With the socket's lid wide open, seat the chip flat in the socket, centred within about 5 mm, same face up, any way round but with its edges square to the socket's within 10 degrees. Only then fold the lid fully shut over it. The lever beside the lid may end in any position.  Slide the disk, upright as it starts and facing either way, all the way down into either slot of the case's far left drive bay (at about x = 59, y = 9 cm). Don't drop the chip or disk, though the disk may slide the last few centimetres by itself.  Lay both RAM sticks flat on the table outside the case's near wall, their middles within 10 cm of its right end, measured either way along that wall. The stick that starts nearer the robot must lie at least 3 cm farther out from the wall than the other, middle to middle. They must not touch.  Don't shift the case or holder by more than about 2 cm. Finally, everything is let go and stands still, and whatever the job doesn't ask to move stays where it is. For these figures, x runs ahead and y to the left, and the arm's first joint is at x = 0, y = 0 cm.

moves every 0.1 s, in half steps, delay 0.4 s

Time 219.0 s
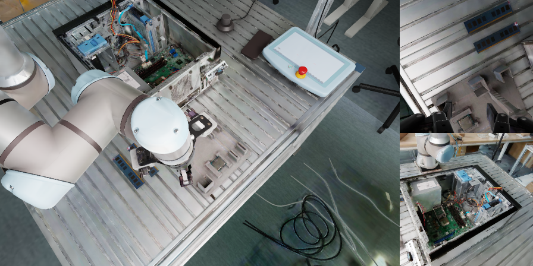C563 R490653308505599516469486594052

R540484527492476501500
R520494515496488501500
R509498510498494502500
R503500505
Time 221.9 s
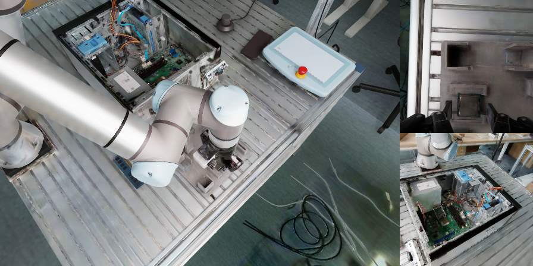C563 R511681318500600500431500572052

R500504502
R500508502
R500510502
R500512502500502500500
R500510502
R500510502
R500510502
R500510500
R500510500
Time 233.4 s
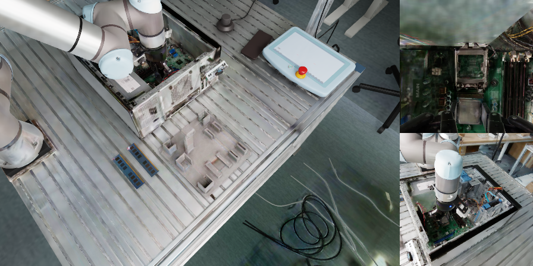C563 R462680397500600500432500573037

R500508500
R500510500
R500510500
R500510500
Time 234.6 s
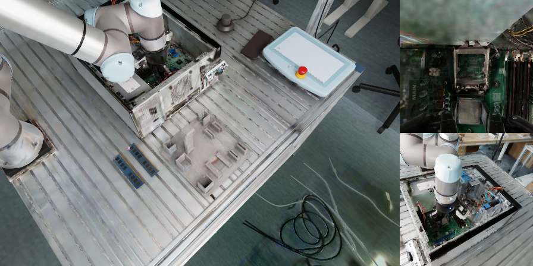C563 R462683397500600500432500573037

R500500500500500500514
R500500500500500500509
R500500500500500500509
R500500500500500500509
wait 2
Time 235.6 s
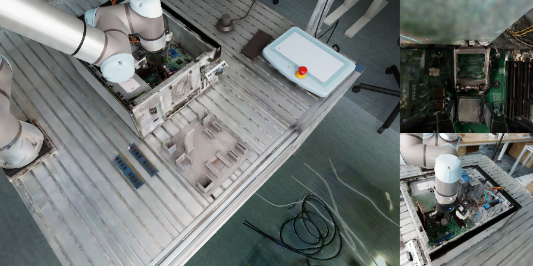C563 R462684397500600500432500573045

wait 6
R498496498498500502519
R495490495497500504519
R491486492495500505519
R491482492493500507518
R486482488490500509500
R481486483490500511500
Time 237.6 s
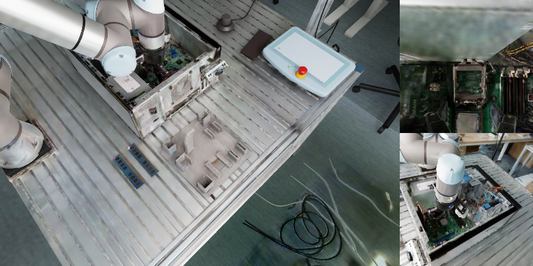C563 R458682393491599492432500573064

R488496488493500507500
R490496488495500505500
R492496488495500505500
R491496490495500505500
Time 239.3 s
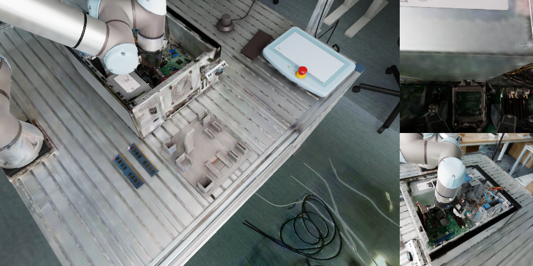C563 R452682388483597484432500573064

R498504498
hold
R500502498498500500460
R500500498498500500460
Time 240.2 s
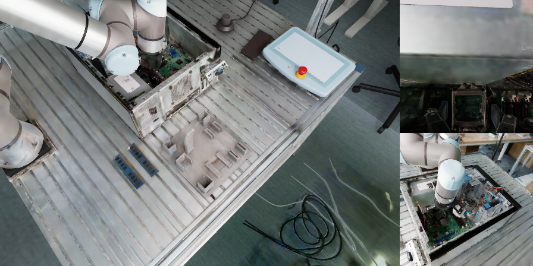C563 R451683387481597483432500573057

hold
hold
hold
hold
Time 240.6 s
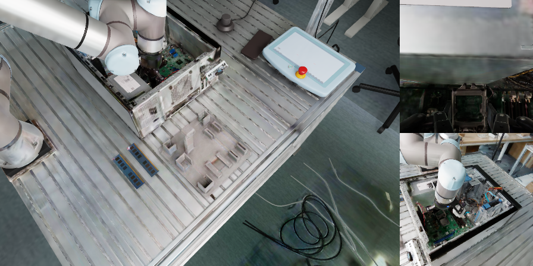C563 R451683387481597482432500573051

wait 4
R502492502
R504486503
R507480505
R511474510
R514472512
R516470515
R518474515
R516478515
R514484512
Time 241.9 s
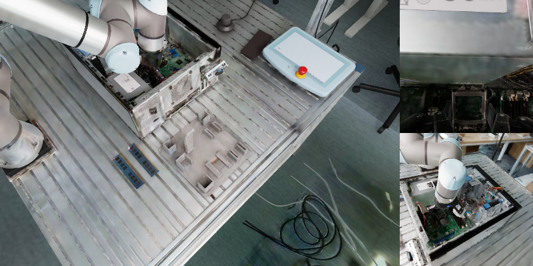C563 R452682387481596482432500573051

R512486512
R513490510
R511492510
R509494508
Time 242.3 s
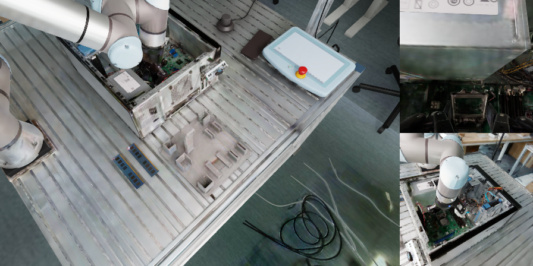C563 R453679389481596482432500573051

R509494508
R509494508
R509494508
R509496508
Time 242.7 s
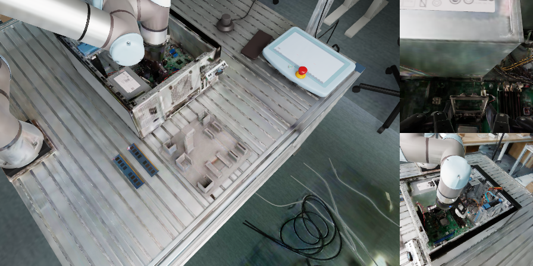C563 R454678390481596482432500573051

R511496508
R511496508
R511496508
R511496508
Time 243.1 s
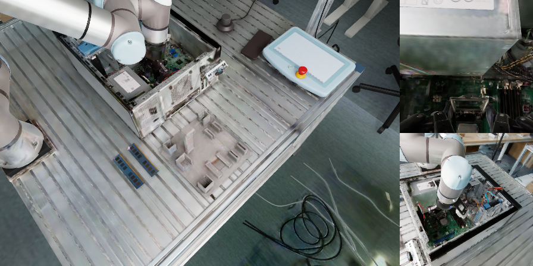C563 R455678390481596482432500573051

R511496508
R509496508
R507498507
R505498505
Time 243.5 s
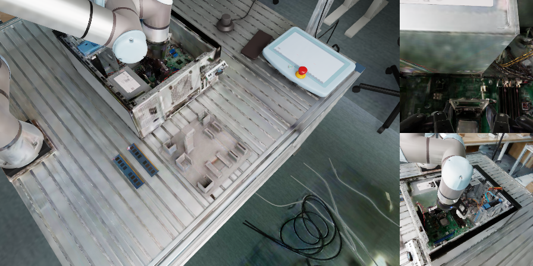C563 R456677391481596482432500573051

R506498503
R504498503
R504498503
R504498503
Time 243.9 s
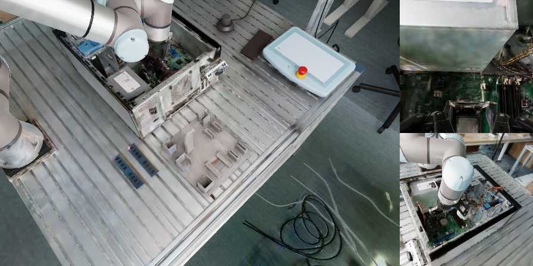C563 R456677392481596482432500573051

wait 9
R500500500500500500522
R500500500500500500522
R500500500500500500522
R500500500500500500522
R496502497500500502516
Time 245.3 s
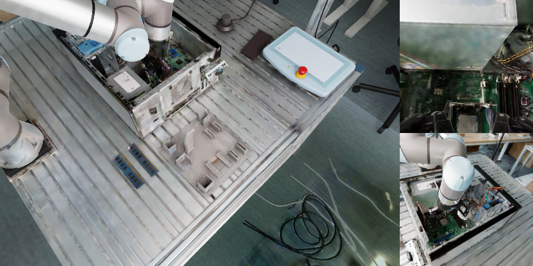C563 R457677392481597482432500573051

R496502497
R496502497
hold
hold
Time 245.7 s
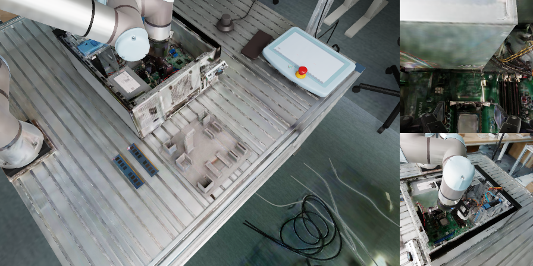C563 R457676392482597482432500573072

hold
hold
hold
R493494495
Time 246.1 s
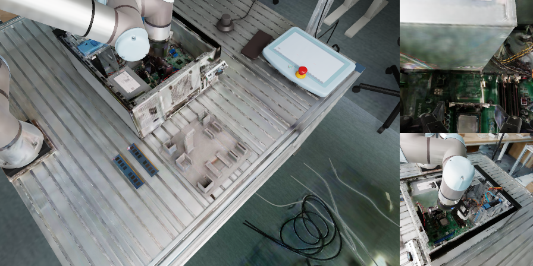C563 R457677392481597482432500573072

R486486489
R479480482
R471474477
R470472475
R468470474
R468470474
R470472475
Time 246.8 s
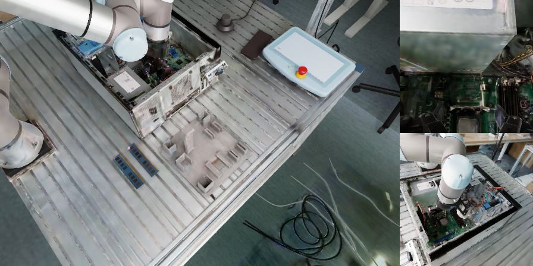C563 R456676391481597482432500573072

R477478480500500500460
R487484484500500500460
R494490487500500500460
R500492490
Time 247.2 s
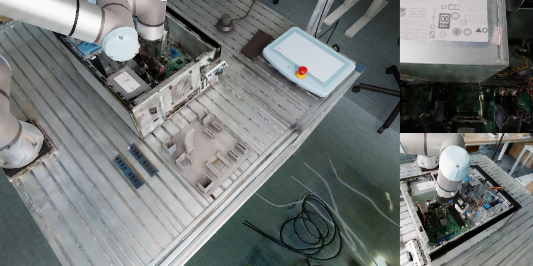C563 R452672388481597482432500573072

R502494490500500500463
R504496490500500500478
R512496500503500496488
R523496510506500491488
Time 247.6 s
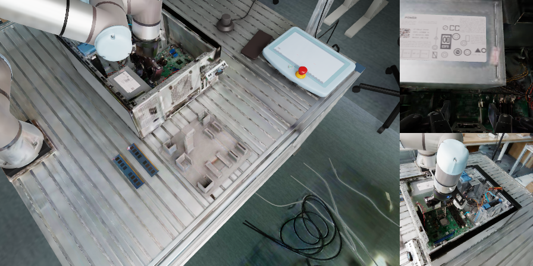C563 R450670386481597482432500573050

R531494519510500487500
R538494527512500486500
R531494523510500487500
R530498525512500486500
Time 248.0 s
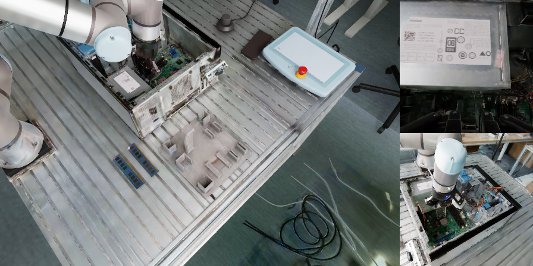C563 R451670385481597483432499573020

R532502528515500484500
R534506530517500483500
R530508527515500484500
R528512527515500484500
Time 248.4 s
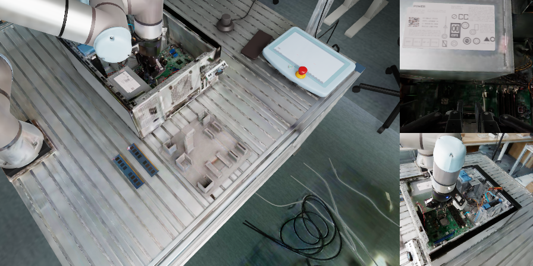C563 R455669388486598487432500573020

R528516527512500486500
R526520527512500486500
R524522524510500487500
R521524522508500491500
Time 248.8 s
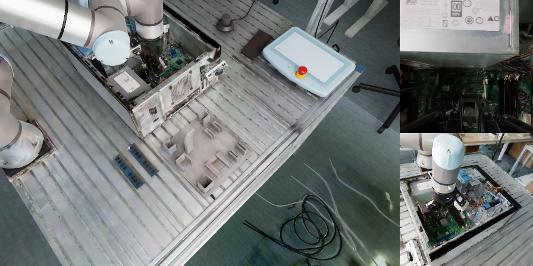C563 R459670391492599493432500573020

R517524517505500495500
R514524514
R512522514
R510520514
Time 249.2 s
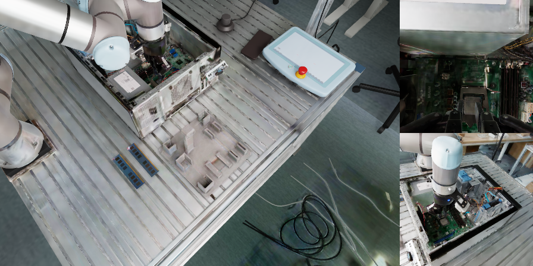C563 R462672394498600498432500573020

R510516512
R509514510
R507514509
R507514507
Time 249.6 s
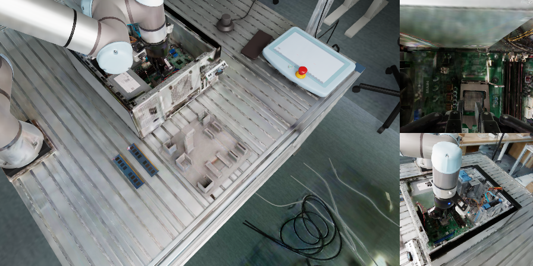C563 R464675396499600500432500573020

R505514507
R505512507
R505512507
R505510507
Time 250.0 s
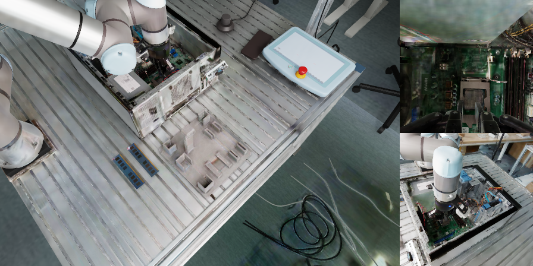C563 R465677397499600500432500573020

R503510507
R503506505
R501506504
R501506504
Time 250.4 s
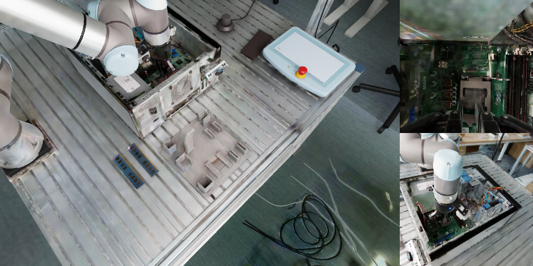C563 R466679397499600500432500573020

R501506504
R501506504
R501508504
R501508504
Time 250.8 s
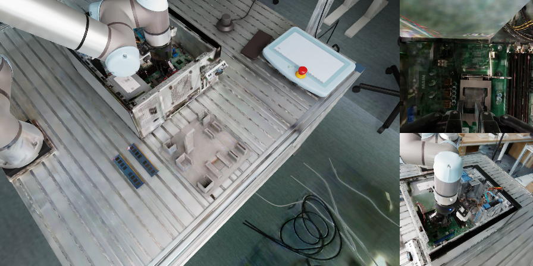C563 R466680398499600500432500573020

R502508502
R502508502
R500508502
R500508502
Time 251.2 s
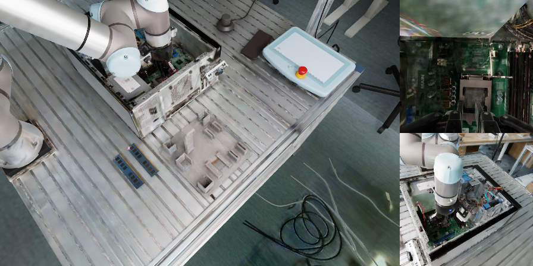C563 R466680398499600500432500573020

R500506502
R498504502
R498502502
R498502502
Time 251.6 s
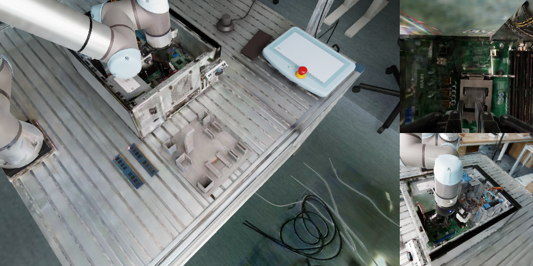C563 R467681398499600500432500573020

R496502501
R496502501
R496502501
R496502501
R496502501
R496502501
R496502501
R496502501
R496502501
R496502501
R496490501
R495480503
R493468503500500500540
R497456504500500498540
R499450504500500498540
R499446504500500498540
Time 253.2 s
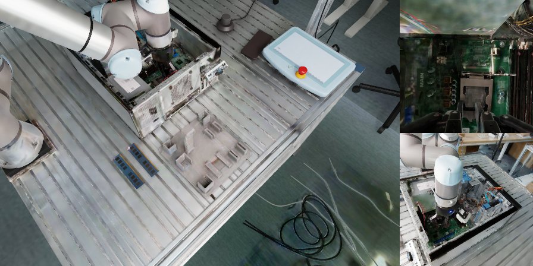C563 R467682398500600500432500573020

R497446506500500498540
R497448506500500500537
R499460504500500500528
R499472504500500500527
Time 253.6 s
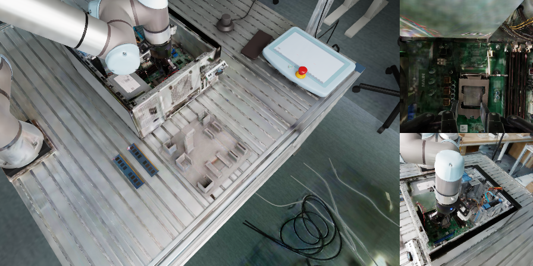C563 R466678399499600500432500573043

R500482502500500500514
R500488502
R500492502
R502494502
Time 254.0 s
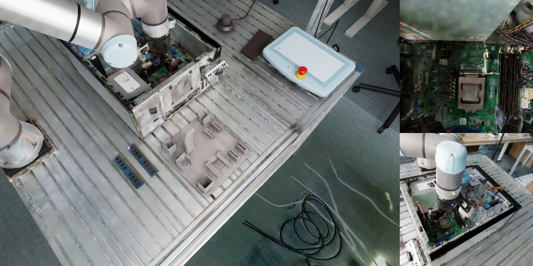C563 R466672399499600500432500573080

R502494502
hold
hold
hold
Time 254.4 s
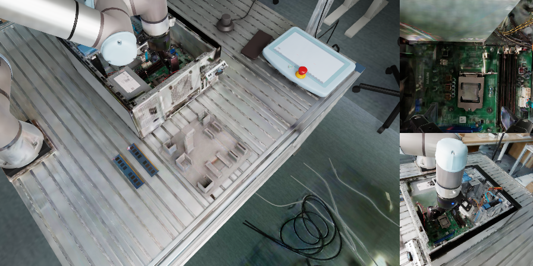C563 R466671399499600500432500573087

hold
hold
hold
R502484500
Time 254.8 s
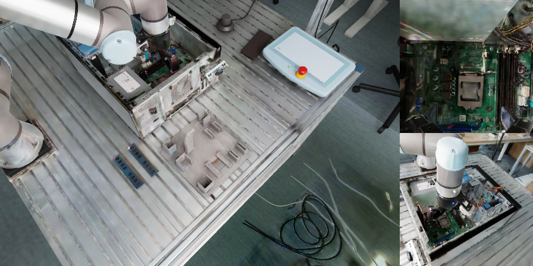C563 R466670399499600500432500573087

R506438501
R508376503
R504320503
R494294501
R488314500
R486364498
R490414498
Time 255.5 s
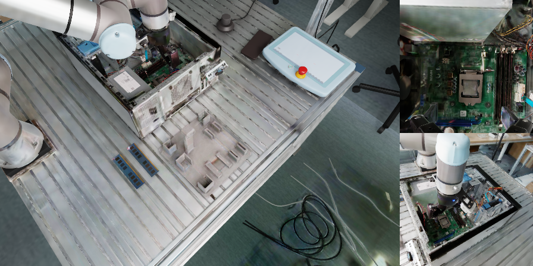C563 R467664400499600500432500573087

R494454499
R496478499
R498490500
R498496500
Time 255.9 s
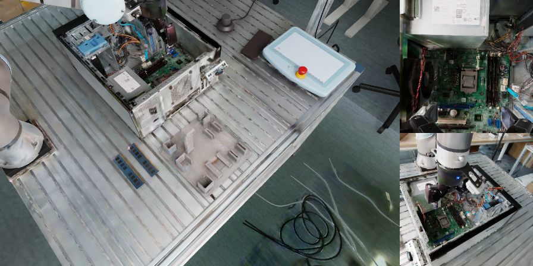C563 R466642400499600500432500573087

hold
hold
hold
hold
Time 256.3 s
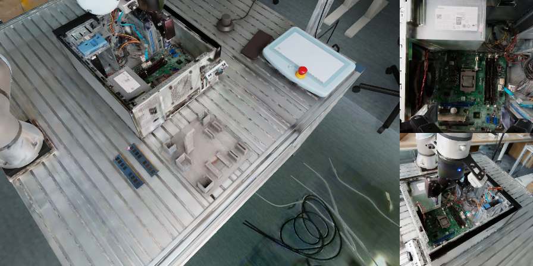C563 R465638400499600500432500573087

hold
hold
hold
hold
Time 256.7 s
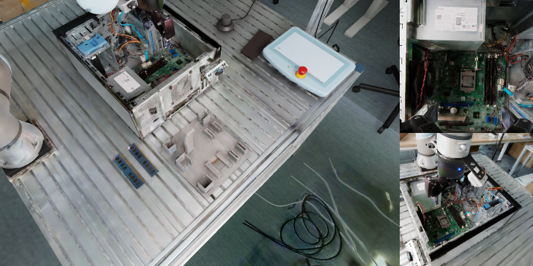C563 R465638400499600500432500573087

hold
hold
hold
hold
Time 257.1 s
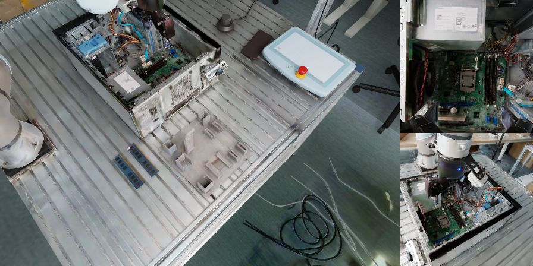C563 R465638400500600500432500573087

hold
hold
hold
hold
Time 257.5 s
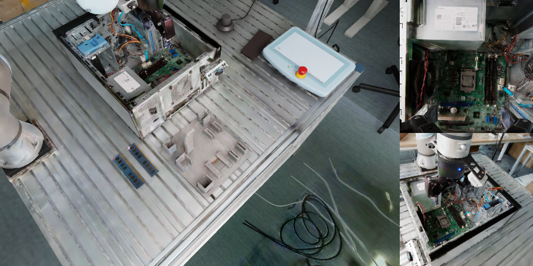C563 R465638400500600500432500573087

done
